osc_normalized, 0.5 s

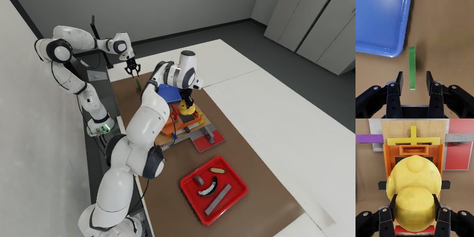R 565 31 265, 1 0 -100, 1 -100 0, 56. L 372 618 154, 2 -22 -98, -100 -1 -2, 42. Camera 245 -528 951, 26 55 -79, 90 -43 0

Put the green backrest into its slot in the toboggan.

[0.000, 0.000, 0.000, 0.000, 0.000, 0.000, 0.63, 0.002, 0.002, -0.085, 0.000, -0.007, -0.003, 0.04]
